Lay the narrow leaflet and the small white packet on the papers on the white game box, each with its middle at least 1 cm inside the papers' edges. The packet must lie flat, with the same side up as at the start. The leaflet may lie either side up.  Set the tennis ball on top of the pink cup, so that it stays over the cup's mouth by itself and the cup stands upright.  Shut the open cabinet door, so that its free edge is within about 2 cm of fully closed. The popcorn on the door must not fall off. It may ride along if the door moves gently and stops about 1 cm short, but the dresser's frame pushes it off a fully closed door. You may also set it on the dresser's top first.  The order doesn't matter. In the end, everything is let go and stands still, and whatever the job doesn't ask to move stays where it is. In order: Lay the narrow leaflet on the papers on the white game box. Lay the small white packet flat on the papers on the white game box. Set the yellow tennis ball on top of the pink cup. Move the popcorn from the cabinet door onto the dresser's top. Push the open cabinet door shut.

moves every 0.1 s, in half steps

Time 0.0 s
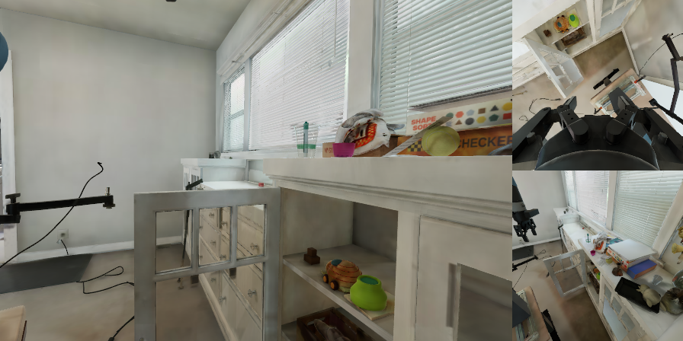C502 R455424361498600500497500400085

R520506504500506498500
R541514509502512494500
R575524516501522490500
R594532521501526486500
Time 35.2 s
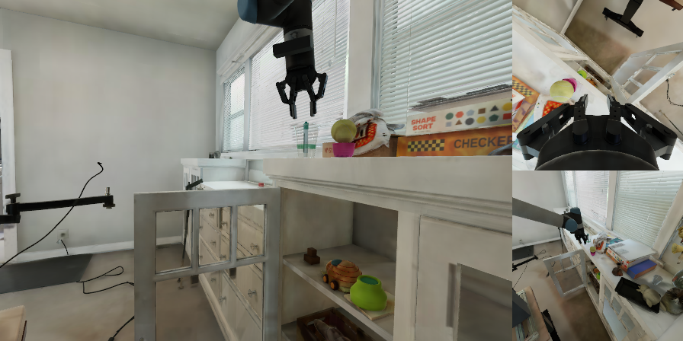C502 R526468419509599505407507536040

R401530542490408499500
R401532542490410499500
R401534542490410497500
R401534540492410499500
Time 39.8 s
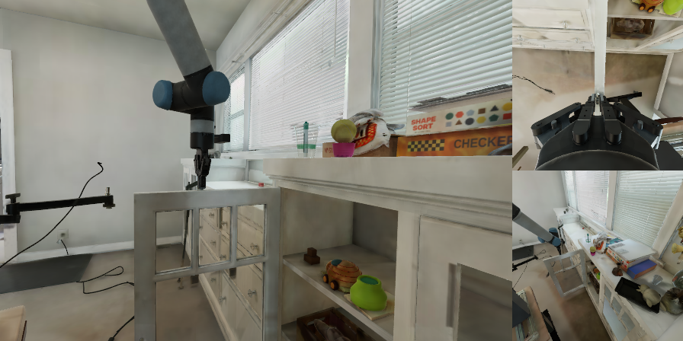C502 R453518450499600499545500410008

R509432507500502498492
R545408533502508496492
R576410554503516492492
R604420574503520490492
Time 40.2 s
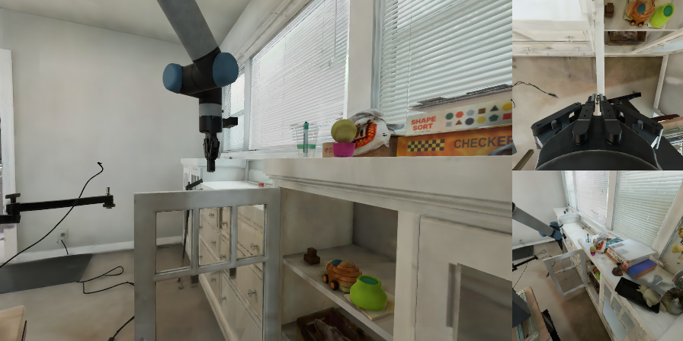C502 R462503456502600500539500408008

R610432578503522490492
R614444579503524490492
R614446579503524490492
R616452577501522490492
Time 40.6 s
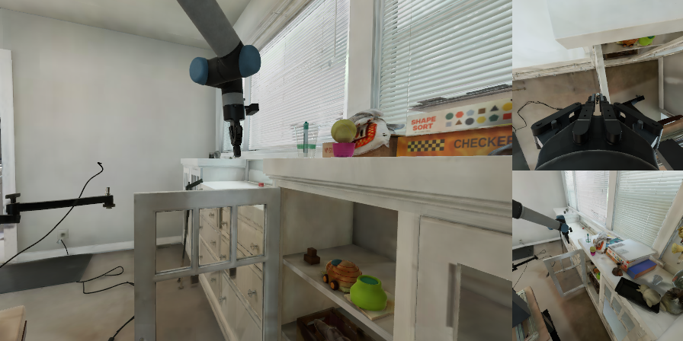C502 R480492469508600502527500404008

R620456577501520492492
R628470570502516494492
R633480564502512496492
R631500554
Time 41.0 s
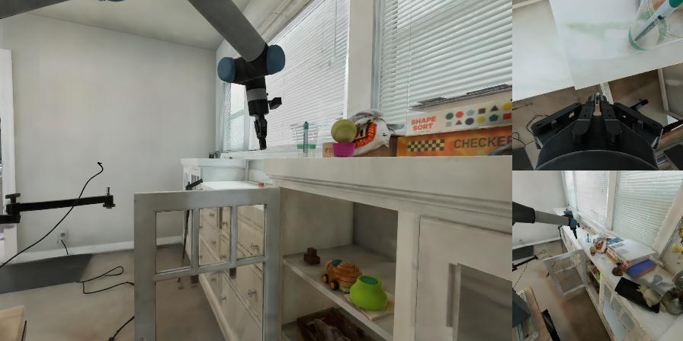C502 R506484484513599502516500401008

R626512548
R585538532
R547554516
R512544503
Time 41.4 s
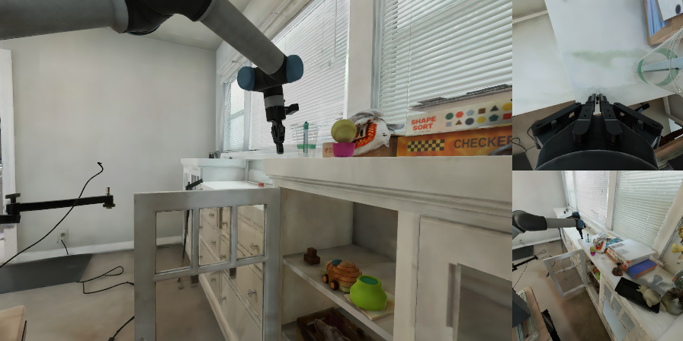C502 R520490490513599502516500401008

R506522500
R502508498
R502506498
R502504500
R502506500
R502504500
hold
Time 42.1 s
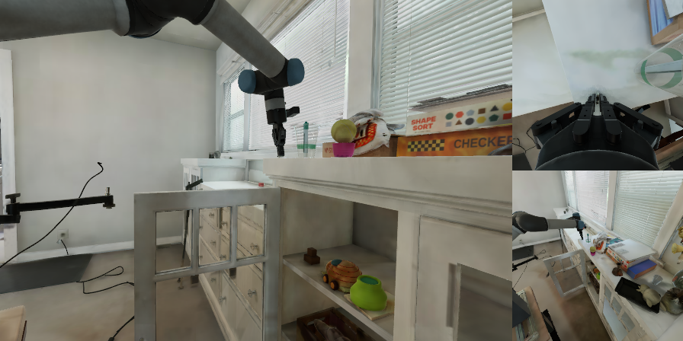C502 R521491490513599502515500401008

R500502498500500500532
R500502500500500500532
R500502500500500500532
R500498500500500500520
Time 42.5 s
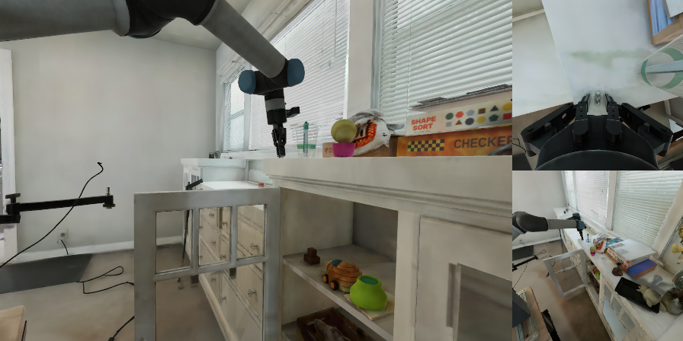C502 R521491490513599502515500401036

R500500500500500500509
R500498500
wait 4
R483470493
R467444487498498500500
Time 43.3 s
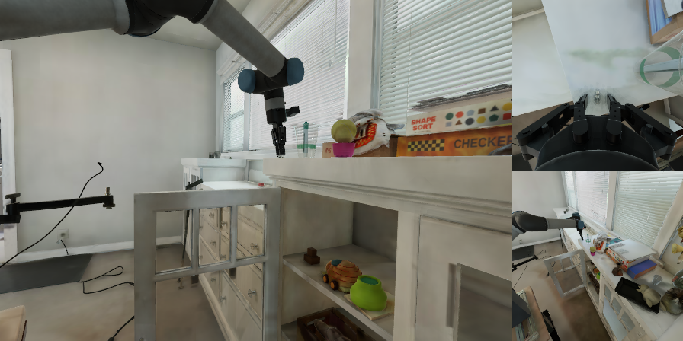C502 R520489489513599502516500401040

R416446474492494499500
R377470469488492497500
R347496462486490497460
R348506460486490495460
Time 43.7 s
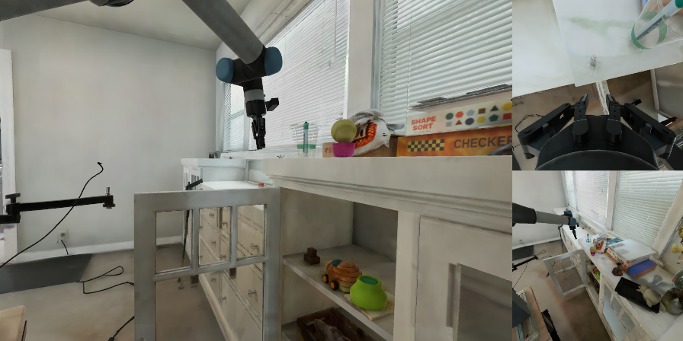C502 R498485483514599495520492402030

R350522453486488495463
R354532449486490495477
R357544447486490497491
R359550445486492497500
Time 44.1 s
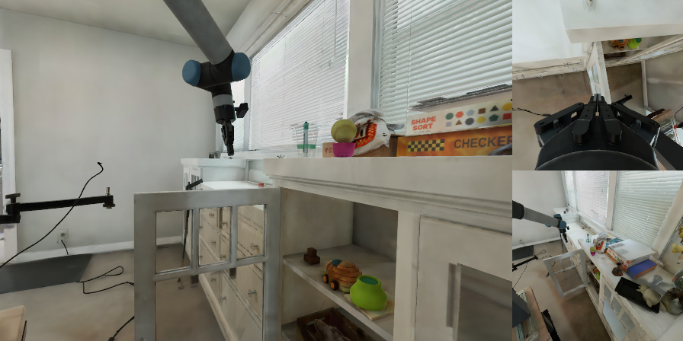C502 R471493473517598486526482405001

R361554445488490497500
R361554445488492497500
R361554445488490497499
R361554445488492495499
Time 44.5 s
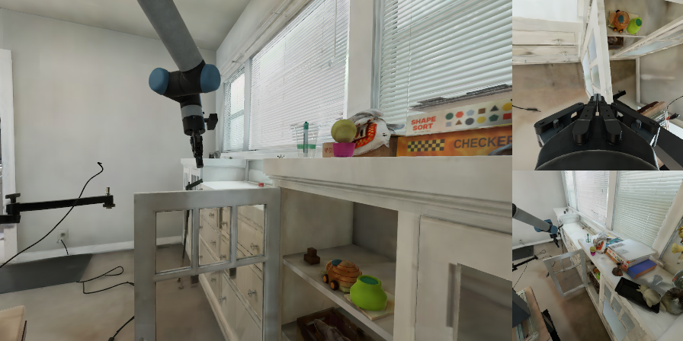C502 R446504462519596479531473409001

R361556443488490495499
R361556445488492495499
R377566441490492497499
R395576440490492497499
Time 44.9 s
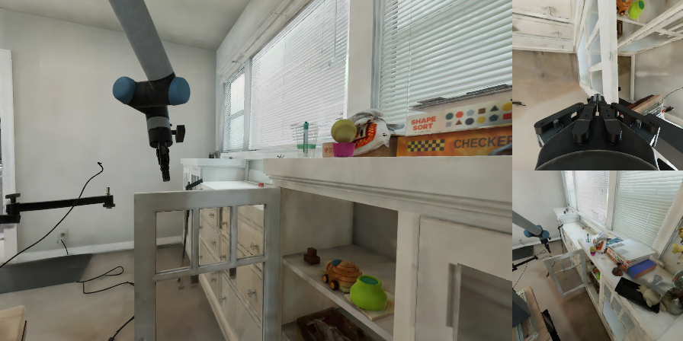C502 R422515451523593473535466413001

R449578440494496498499
R492574444
R520544450
R521522456
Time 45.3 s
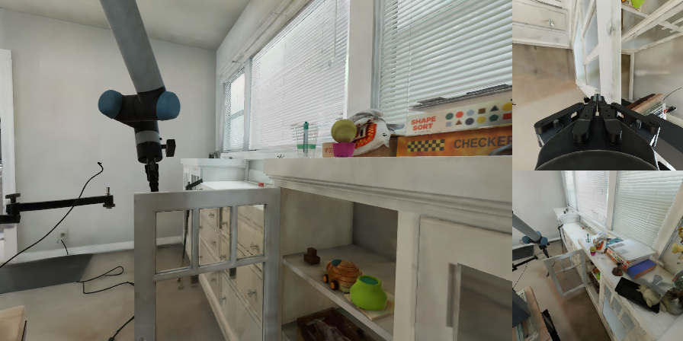C502 R420526441524593471536464414001

R517504461
R517502465500498498499
R523500456500498494499
R532498445499498490499
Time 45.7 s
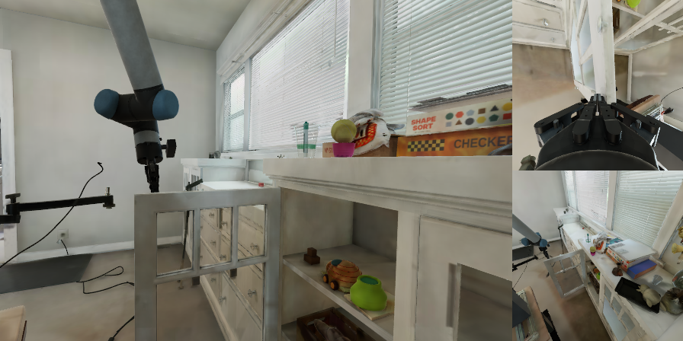C502 R424526434526592471536463414001

R546498426499498486499
R556498415501498484499
R571498404501498482499
R581498400502496480499
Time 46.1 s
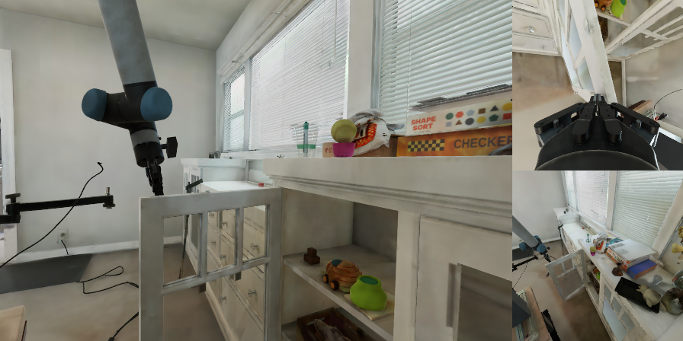C502 R432527420534590471534460415001

R593498401504496480499
R599498404506496479499
R605500410506496479499
R608502411508494479499
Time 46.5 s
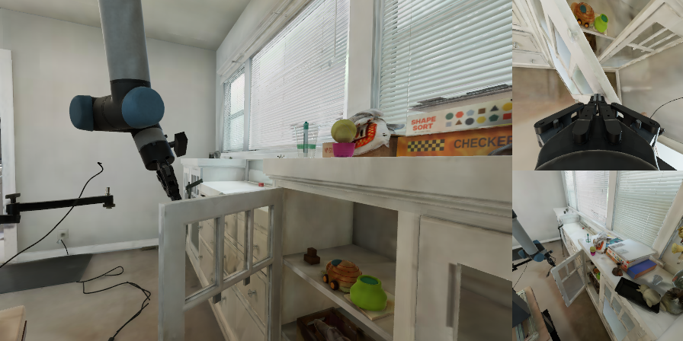C502 R453526401548585477530459414001

R614504419510494479499
R617504425511494481499
R621504434513494481499
R624504440513494481499
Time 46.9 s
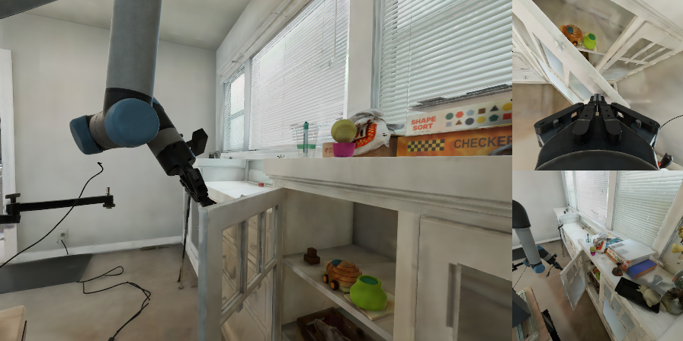C502 R475526388559579486529462412001

R629506450517494483499
R631506456517494485499
R636506465519492485499
R636504473519492485499
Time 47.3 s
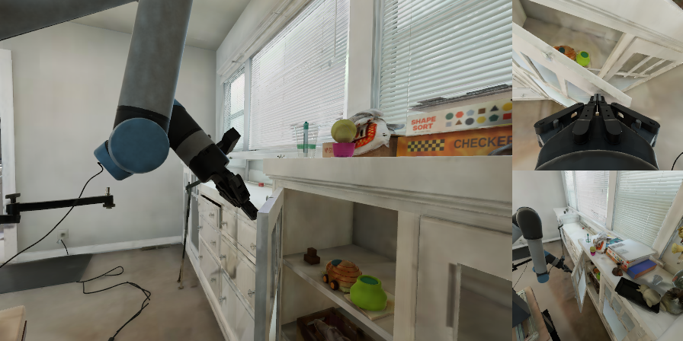C502 R499526380568573497529470409001

R633504484521492486499
R628504492521492488499
R618506499521492490499
R611506504519492490499
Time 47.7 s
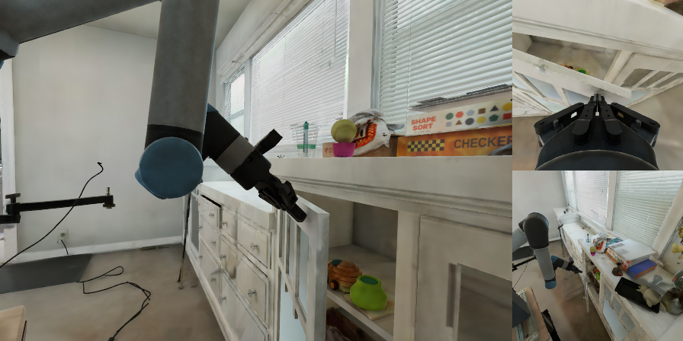C502 R523527379573567511532480407001

R601506510519492492499
R595504513518492495499
R583504516518492497499
R575504516516492497499
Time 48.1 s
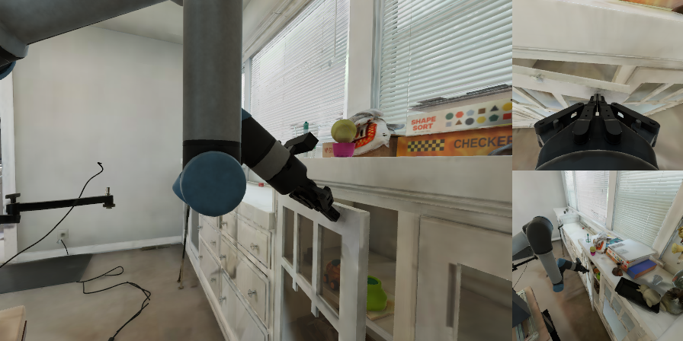C502 R540527382575563522536490407001

R566506517514494497499
R559506515512496497499
R549508514510496499499
R541506515510496499499
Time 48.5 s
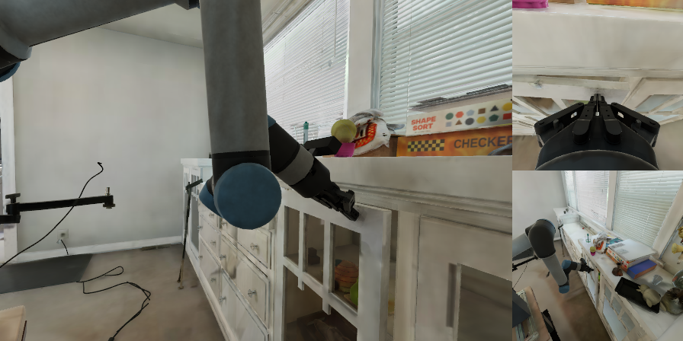C502 R550527385575559529539496408001

R533506511508496501499
R525506510506498500499
R514506505
R504506502
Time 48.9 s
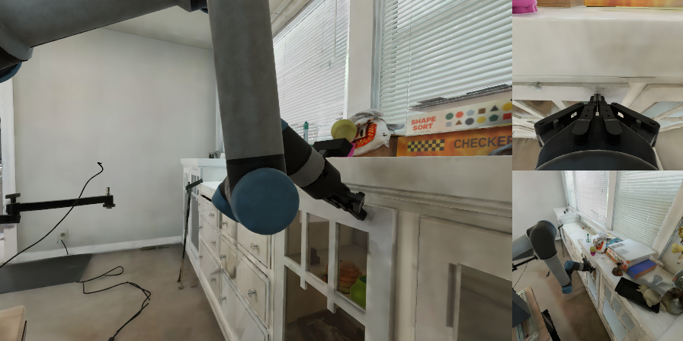C502 R554527386575558532540499408001

R500506500
R500506500
R500504500
R498504500
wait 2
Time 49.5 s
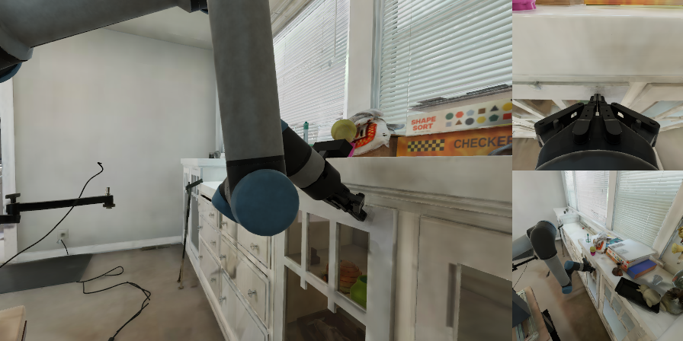C502 R554527386575558532540499408001

hold
hold
R477490492
R456480481
R429464469500500500540
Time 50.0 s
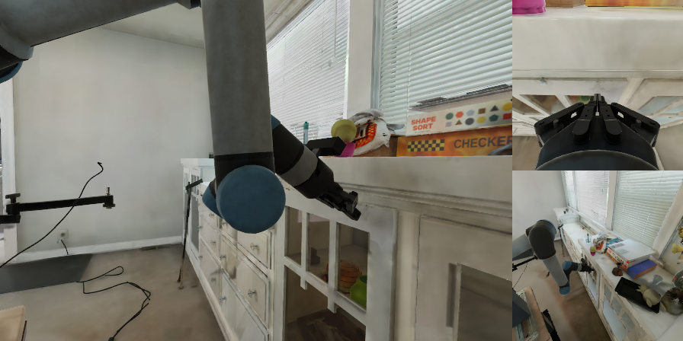C502 R549526384574558532540499408002

R421454462500500500540
R427456467500500500540
R446464474500500498540
R475478488500500498540
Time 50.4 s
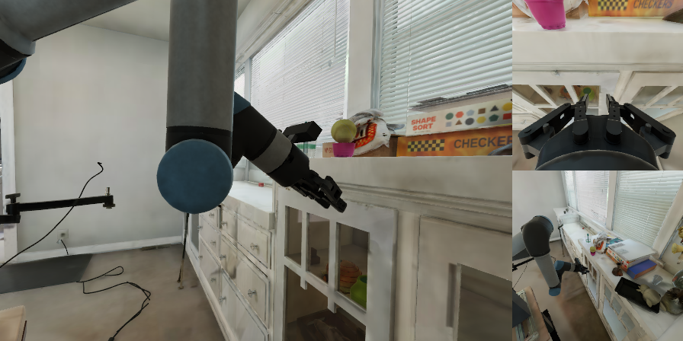C502 R537520379574559532540499408042

R492486495500500498540
R502492500500500500537
R502492500500500500525
R502492500500500498515
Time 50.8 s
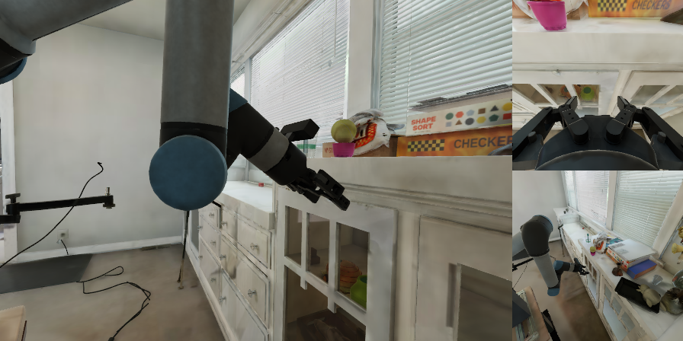C502 R536519378574559532540499408083

R502492500
R502494500
hold
hold
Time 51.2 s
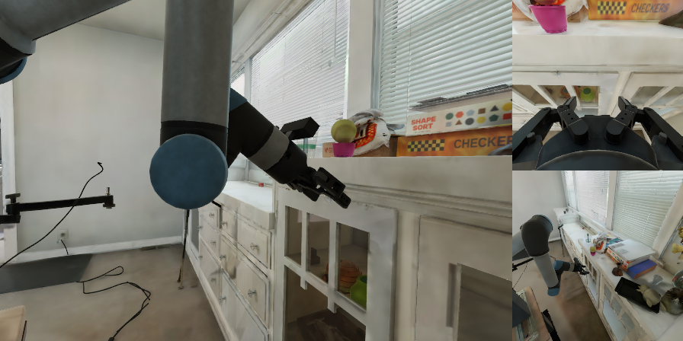C502 R536519378575558532540499408085

hold
hold
hold
hold
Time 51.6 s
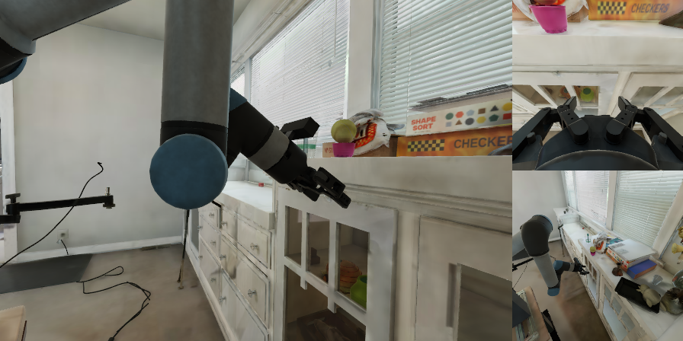C502 R536519378575558532540499408085

hold
hold
hold
hold
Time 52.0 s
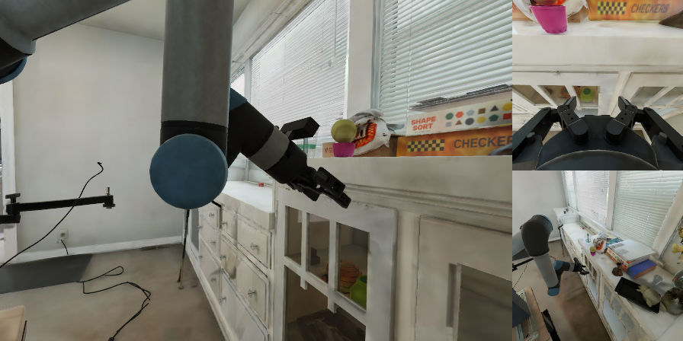C502 R536519378575558532540499408085

hold
hold
hold
hold
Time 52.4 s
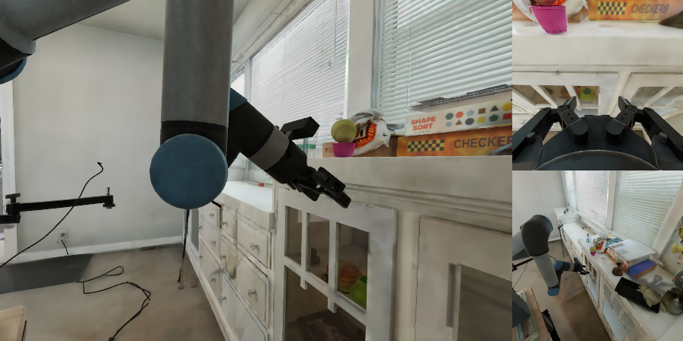C502 R536519378575558532540499408085

done
